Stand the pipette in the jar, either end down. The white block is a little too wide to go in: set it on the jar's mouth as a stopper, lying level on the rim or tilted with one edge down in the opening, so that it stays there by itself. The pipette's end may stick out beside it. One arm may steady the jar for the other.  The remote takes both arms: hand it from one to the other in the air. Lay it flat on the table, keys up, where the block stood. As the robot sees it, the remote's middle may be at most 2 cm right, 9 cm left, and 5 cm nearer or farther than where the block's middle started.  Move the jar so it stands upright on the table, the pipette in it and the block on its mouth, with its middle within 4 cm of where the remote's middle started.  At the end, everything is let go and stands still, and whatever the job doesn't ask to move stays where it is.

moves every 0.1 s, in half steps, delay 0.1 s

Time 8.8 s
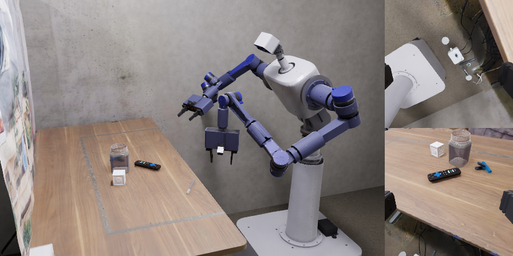C520 R489667749434544439432500573082e531673871 L533692661499600501403499523082e587668614 E500555

B519503500
B519503500
B519504500
B519504500
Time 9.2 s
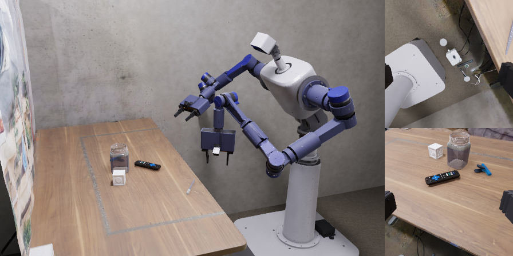C520 R485667747434544439432500573082e527673870 L528692659499600501403499523082e583668612 E500555

B519504500
B519503501
B518503500
B518503500
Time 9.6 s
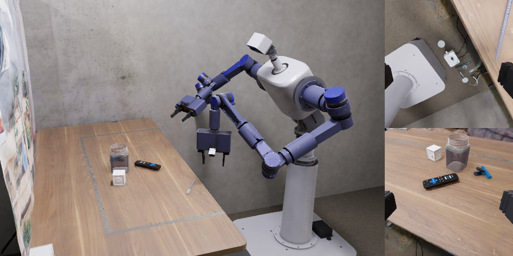C520 R480667745434544439432500573082e522673867 L523692657499600501403499522082e578668609 E500555

B518503500
B519504500
B519504500
B519504500
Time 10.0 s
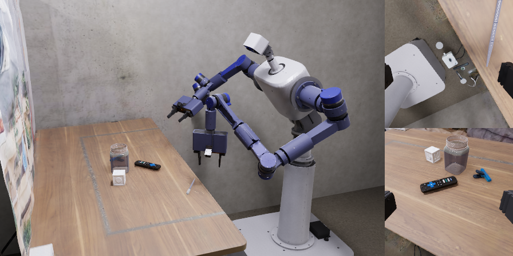C520 R476667743434544439432500573082e518673866 L519692655499600501403499522082e574668608 E500555

B519503500
B519503500
B519503501
B519503501
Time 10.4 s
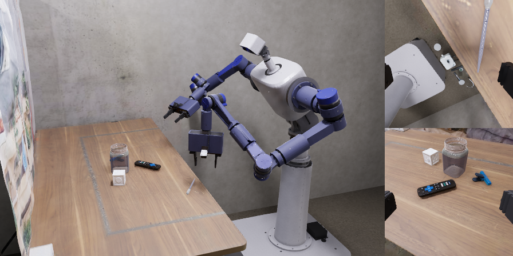C520 R471667740434544439432500573082e513673863 L514692653499600501403499522082e569668605 E500555

B519504500
B519504500
B519504500
B519503500
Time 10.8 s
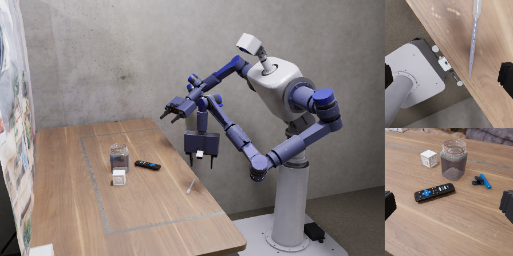C520 R466667738434544439432500573082e508673861 L510692650499600501403499522082e564668603 E500555

B519503500
B518503500
B518503501
B518504500
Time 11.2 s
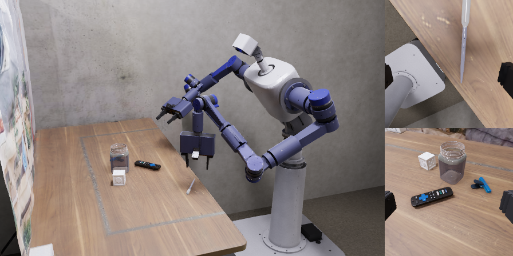C520 R461667736434544439432500573082e504673859 L505692648499600501403499522082e560668601 E500555

B519504500
B519504500
B519503500
B519503500
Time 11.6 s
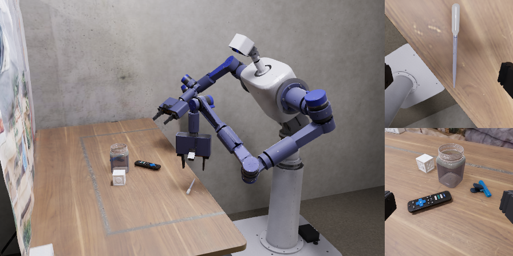C520 R457667734434544439432500573082e499673857 L501692646499600501403499522082e556668599 E500555

B514502500
B509502501
hold
hold
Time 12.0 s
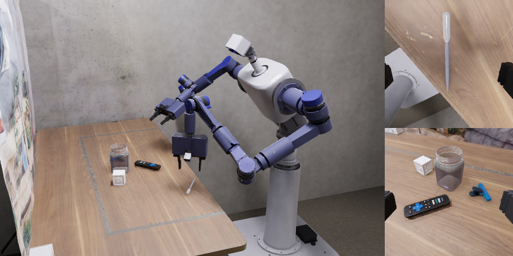C520 R454667733434544439432500573082e496673855 L498692645499600501403499522082e553668598 E500555

hold
hold
hold
L498526487500500500460
L496550474500500500460
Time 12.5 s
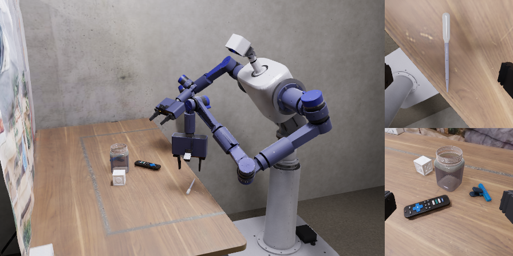C520 R454667732434544439432500573082e496673855 L498693644499600501403499522070e554669596 E500555

L496568465501498498461
L495578463501498498477e533514460
L498570474498498499490e528510469
L500558485
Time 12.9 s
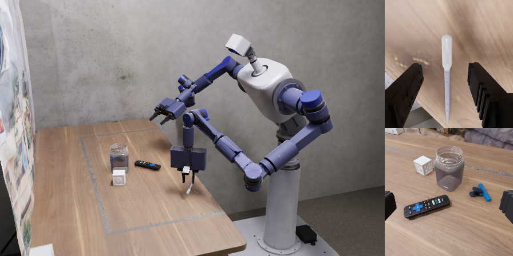C520 R454667732434544439432500573082e496673855 L496706637500600501402500521034e559672592 E500555

L501548496
L501540498
L500520500
L502506501
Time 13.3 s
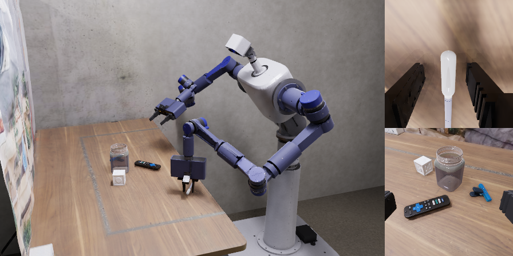C520 R454667732434544439432500573082e496673855 L497715637500600500402500521032e562675590 E500555

hold
hold
L498500499500500500475
L498500499500500500475
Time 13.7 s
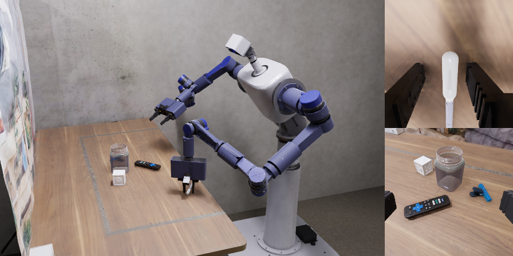C520 R454667732434544439432500573082e496673855 L497716637500600500402500521026e562675590 E500555

L500502500500500500487
hold
hold
hold
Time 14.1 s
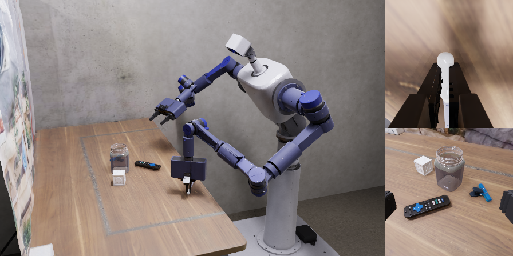C520 R454667732434544439432500573082e496673855 L497716637500600500402500521005e562675590 E500555

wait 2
L500474500502508501500
L500446500502514501500
L485424508501524504500
L471414518499532510500
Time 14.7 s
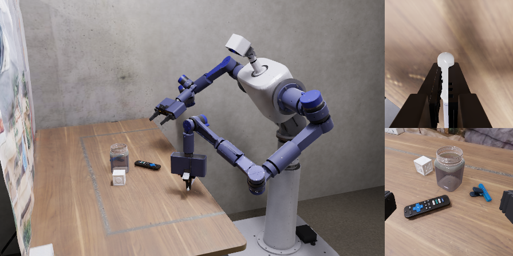C520 R454667732434544439432500573082e496673855 L496709636499600501404499529005e560672590 E500555

L445416535497538518500
L426422548497544524500
L418424554497546529500
L416424555497546529500
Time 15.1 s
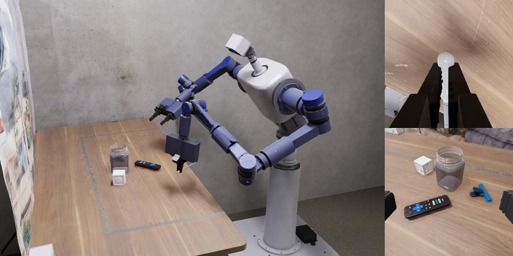C520 R454667732434544439432500573082e496673855 L482690646483599502421485560005e551660593 E500555

L415426557497548529500
L415426557497546530500
L413428557494544534500
L413430559491542535500
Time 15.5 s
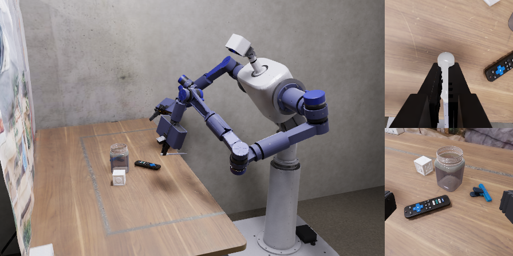C520 R454667732434544439432500573082e496673855 L464675658462592509452473584005e544650597 E500555

L413434559490538539500
L410436560489536543500
L408440559486532546500
L408442561485530550500
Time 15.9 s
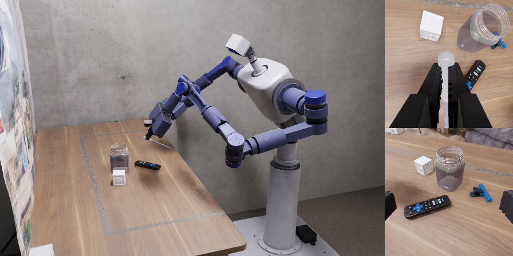C520 R454667732434544439432500573082e496673855 L444661670438577514486471595005e541645602 E500555

L409444564485530550500
L410444562485530550500
L407452563485526550500
L405462565485522548500
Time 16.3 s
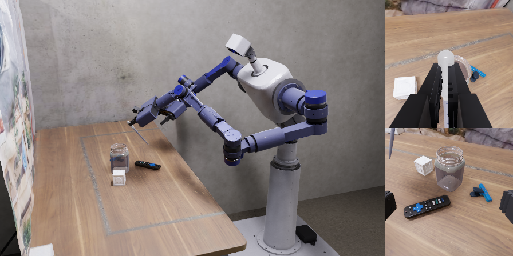C520 R454667732434544439432500573082e496673855 L427650682419555521513481597005e539644606 E500555

L409478564488516545500
L416490562491512541500
L439500548493508529500
L458502533496504520500
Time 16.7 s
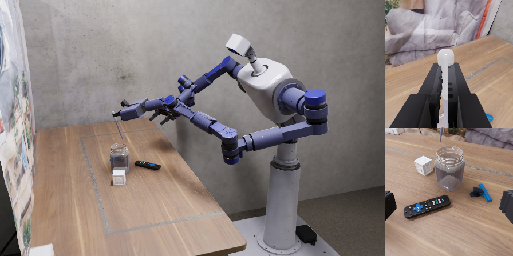C520 R454667732434544439432500573082e496673855 L407645695408528527528497596004e537646617 E500555

L480502517499502510500
L496504507
hold
hold
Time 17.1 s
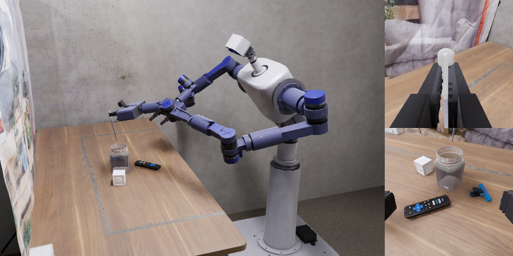C520 R454667732434544439432500573082e496673855 L404645697407524528529499596004e537648621 E500555

hold
L504526501499500497500
L506552502497500495500
L506576500498498493500
L507586498498498493500
L508588500498500493500
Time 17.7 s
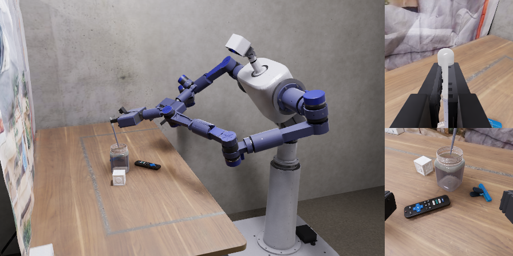C520 R454667732434544439432500573082e496673855 L405656697408527527528500596004e538652621 E500555

L510588501498500493500
L509574499498500493500
L509562499498500493500
L507548498
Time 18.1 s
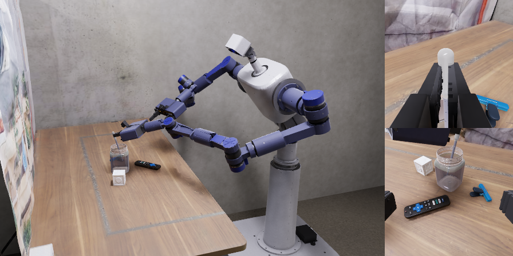C520 R454667732434544439432500573082e496673855 L407673698409532527528500596004e541659623 E500555

L507540498499500496500
L504522499
L501506498
hold
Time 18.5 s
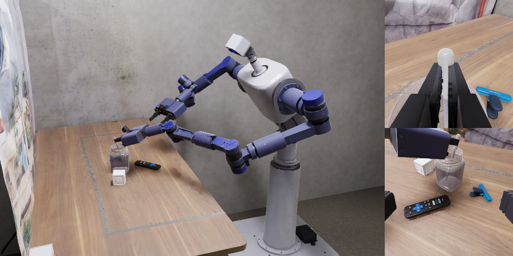C520 R454667732434544439432500573082e496673855 L408679697410534527528499596004e542661623 E500555

hold
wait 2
L500500500500500500540
L500500500500500500540
L500502500500500500529
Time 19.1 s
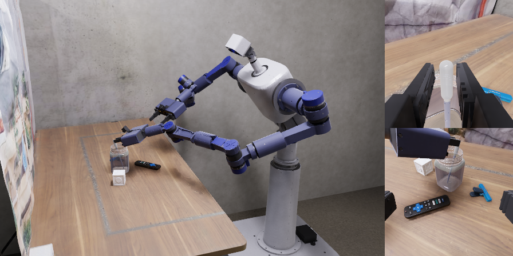C520 R454667732434544439432500573082e496673855 L408679697410534527528499596025e542661623 E500555

L500500500500500500513
hold
hold
hold
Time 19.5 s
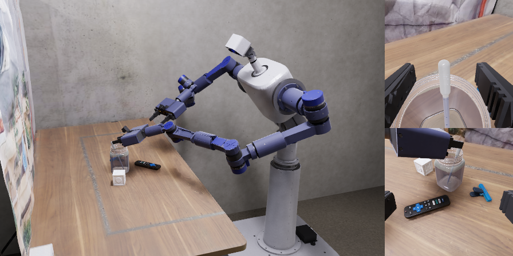C520 R454667732434544439432500573082e496673855 L408679697410534527528499596046e542660621 E500555

hold
L521488494499500496500
L542476488498500493500
L558466474495500484500
L569464467493500477500
L575462454491500468500
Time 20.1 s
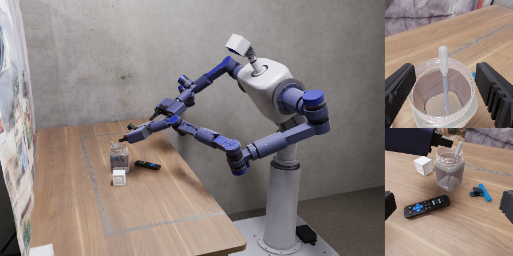C520 R454667732434544439432500573082e496673855 L418675694414543526529500596046e541656614 E500555

L580468443489500461500
L560472454491498468500
L542480467493498477500
L519488485497500489500
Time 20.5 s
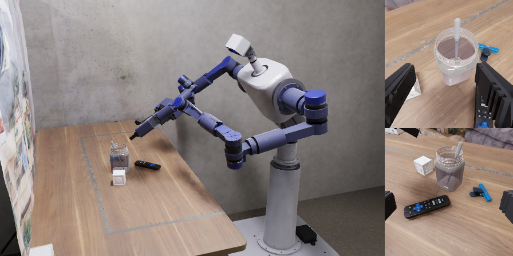C520 R454667732434544439432500573082e496673855 L432669685426564521528500596046e540644604 E500555

L504494495
hold
hold
hold
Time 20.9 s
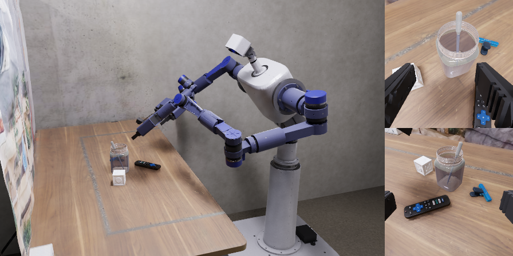C520 R454667732434544439432500573082e496673855 L434668683429567521528500596046e539642603 E500555

L490524484499492496534
L481544467499484489534
L472568447498476485521
L465586437499470483505
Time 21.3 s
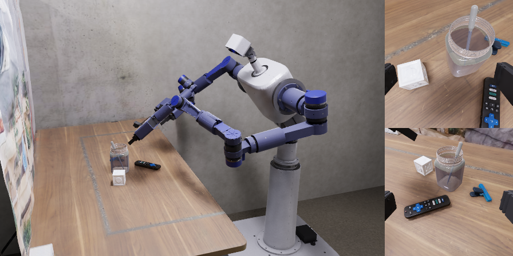C520 R454667732434544439432500573082e496673855 L430675676431571513518499598080e539643606 E500555

L463590436499470483500
L465584439498470485500
L474562454497476489500
L484544472498484493500
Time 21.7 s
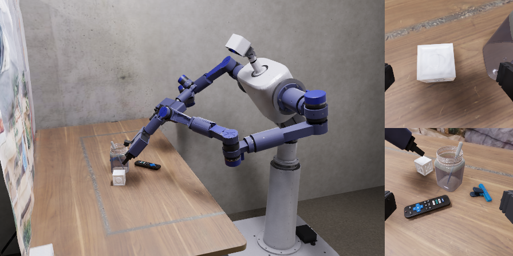C520 R454667732434544439432500573082e496673855 L423691664437578500498499600080e538645612 E500555

L492522487499492496500
L497506497
hold
hold
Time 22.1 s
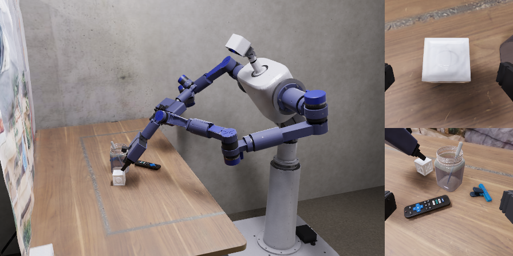C520 R454667732434544439432500573082e496673855 L422696662440580496492499600080e537646615 E500555

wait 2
L496522499500502513500
L490542497499502525500
L481558494497500522500
L470558497499500516500
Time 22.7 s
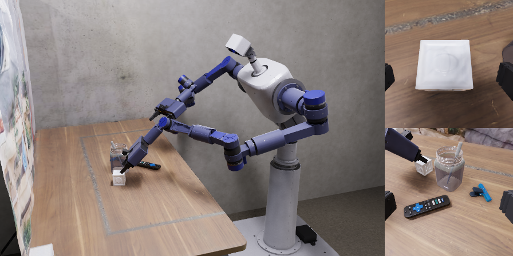C520 R454667732434544439432500573082e496673855 L420700662432573496493499600080e539651613 E500555

L470544497500500508500
L473534498
L485516502
L497504501
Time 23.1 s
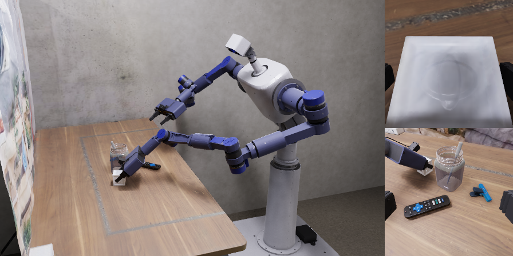C520 R454667732434544439432500573082e496673855 L414709660428569495492499600080e540656617 E500555

hold
hold
hold
hold
L500500500500500500460
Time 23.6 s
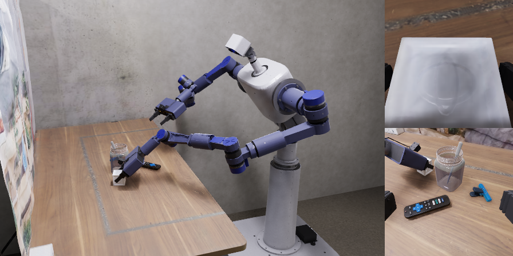C520 R454667732434544439432500573082e496673855 L414709661428569495493499600080e540656617 E500555

L500500500501500498460
L500502500501500498460
L500502500500500500460
L500500500500500500460
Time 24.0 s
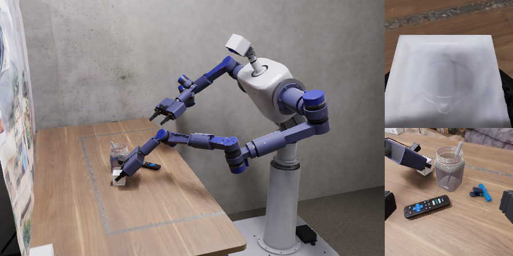C520 R454667732434544439432500573082e496673855 L414710661428569495493499600053e540655617 E500555

L500500500500500500460
L502474501501502503490
L506448502500504506490
L506422500500506513490
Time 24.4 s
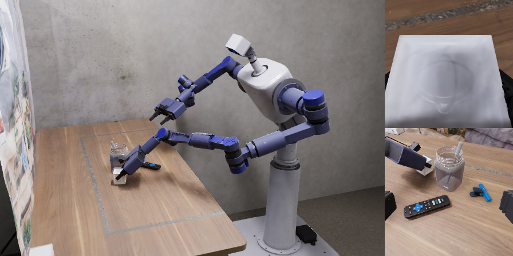C520 R454667732434544439432500573082e496673855 L415706662427568497495499600054e540655615 E500555

L508406502501508517490
L499396510503512530490
L494392519505518544490
L491400529505522550490
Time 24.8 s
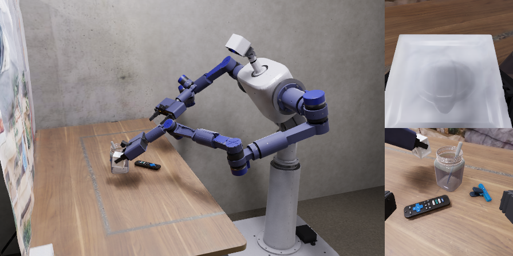C520 R454667732434544439432500573082e496673855 L415685664416553504503497600054e542653605 E500555

L489408534505524552490
L488428565504524549490
L487446590504522547490
L491478604503516532490
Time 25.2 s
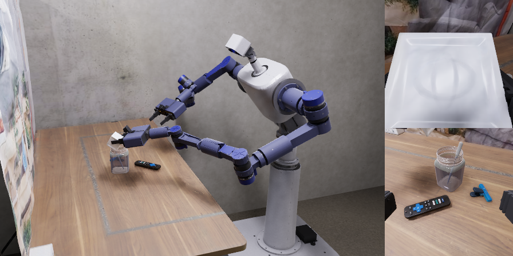C520 R454667732435544439432500573082e496673855 L411664677403513523522498597054e548664605 E500555

L493506603500510519490
L496510585502508513490
L498506560501506509490
L499504531
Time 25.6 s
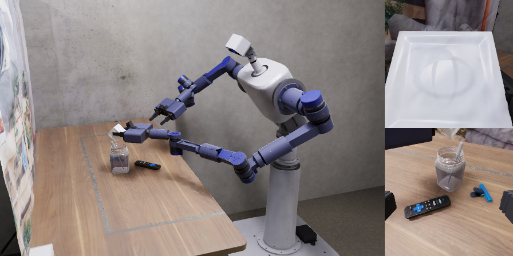C520 R454667732435544439432500573082e495673855 L410665694404503529529499596054e549672618 E500555

L500500508
hold
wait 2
L501524503499498502490
L503548503
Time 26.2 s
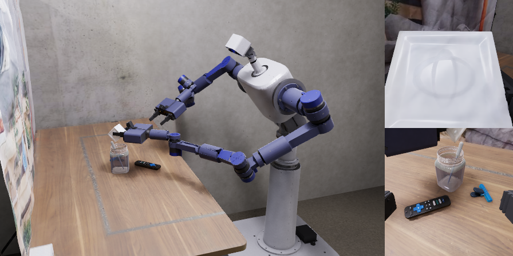C520 R454667732435544439432500573082e495673855 L410666694404501527527499596054e550674622 E500555

L503556503
L501550503
L499540502
L499530502
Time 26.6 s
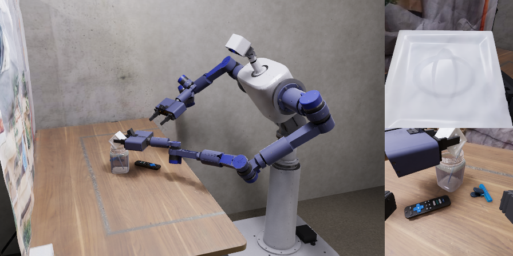C520 R454667732435544439432500573082e495673855 L410676695404501527527500596054e553678625 E500555

L500516500
L500506500
hold
hold
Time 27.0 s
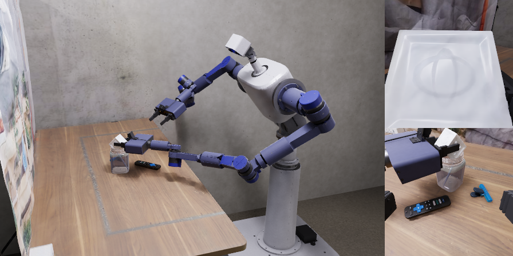C520 R454667732435544439432500573082e495673855 L410679695404502528528500596054e553679626 E500555

hold
R499500502500498500486 L502500501500500500521
R499500502500498500486 L500500500500500500521
R500500500500500500492 L500500500500500500517
hold
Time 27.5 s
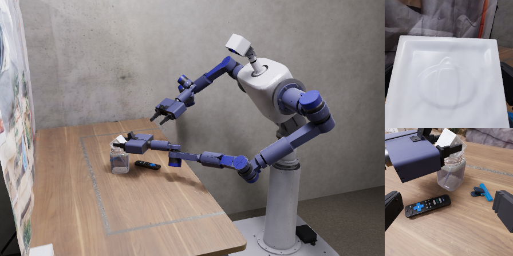C520 R454667732435544439432500573070e496673855 L410679695404502528528500596073e553679626 E500555

hold
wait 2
L525500493
L550500486
L564506476501500498500
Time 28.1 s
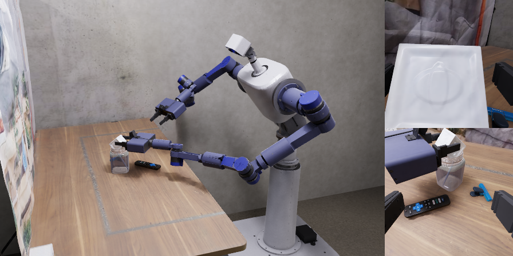C520 R454667732435544439432500573069e496673855 L414677695404501528528500596073e555680623 E500555

L574504473499502496500
L576502459493510481500
L546504468493508483500
L549500459490512478500
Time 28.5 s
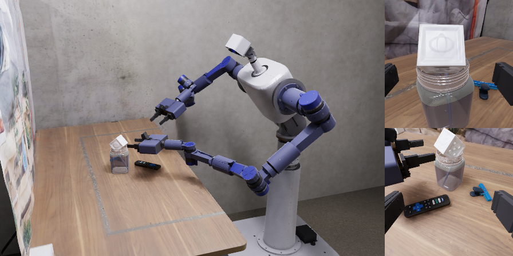C520 R454667732435544439432500573069e495674854 L428677687405509531531502595073e560678602 E500555

R499510489501512490500 L564498449482522465500
R497510489501512490500 L539496449486514472500
R500510479502514488500 L534490450482518469500
R500508487501512490500 L531500468487516475500
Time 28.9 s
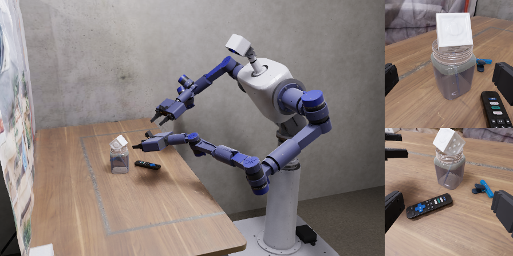C520 R454669730433548443437504577069e494675847 L439679682415532542545503589073e557659584 E500555

R502514467502522480500 L535484448482522476500
R499514477503520482500 L532496466488520479500
R504516461503524478500 L529476461487520481500
R499516477501520484500 L531496468487518481500
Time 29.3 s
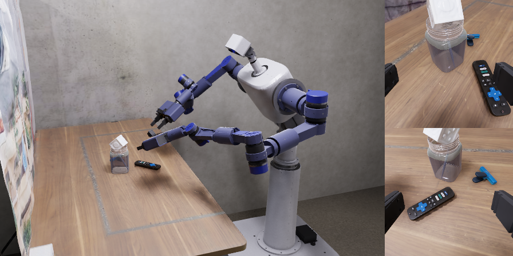C520 R453673726433561458454510588069e492678828 L449682674433555550561503579073e554621576 E500555

R504518459501528475500 L544502514491530482500
R499516477502524480500 L529488469489526488500
R506514460503526476500 L518470428484528491500e497242688
R499516477504522482500 L516466438483524493500
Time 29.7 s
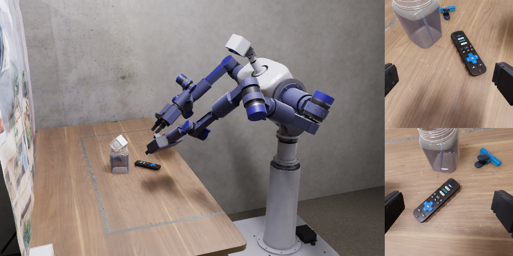C520 R453678719437572472474514595069e493677809 L454679667448563558575501566074e551583591 E500555

R504520459503528476500 L543484463482544492500
R499540451505546464500 L555490465486562491500
R504550434506550460500 L556496461485564493500
R503558436508552461500 L551496463487558494500
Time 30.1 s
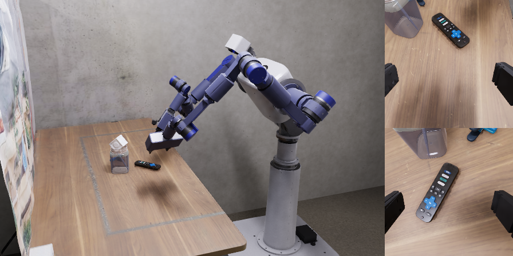C520 R452684712447584488501514599069e496674791 L463677662473572564593502537074e549568608 E500555

R504570445509550469500 L539496474489542495500
R505578451511544476500 L527500481493530496500e492516493
R503564463509532484500 L513500491496516499500e495512488
R504544474507522490500 L501502496
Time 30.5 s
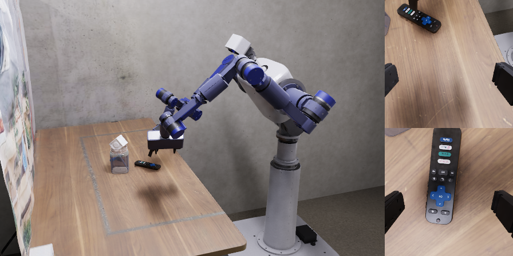C520 R453701700467594512539502592069e504666769 L471677656495577564600500508074e547571610 E500555

R502520488504510495500
R501504496
hold
hold
